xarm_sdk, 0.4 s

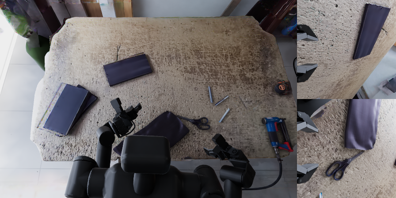R 219 -352 112, 42 38 -82, 74 -67 7, 71. L 420 82 121, 74 -29 -61, 13 -83 55, 51. Camera 20 -13 1244, 37 2 -93, 5 -100 0
right.set_servo_cartesian([218.6, -351.9, 112.5, 175.2, -34.5, 50.2])
right.set_gripper_position(565)
left.set_servo_cartesian([420.4, 81.8, 121.4, 138.3, -34.9, 35.8])
left.set_gripper_position(410)

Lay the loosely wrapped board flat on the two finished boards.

right.set_servo_cartesian([190.6, -227.4, 66.0, 178.3, -23.3, 61.6])
right.set_gripper_position(559)
left.set_servo_cartesian([395.8, -3.4, 83.2, 135.2, -9.5, 41.9])
left.set_gripper_position(398)
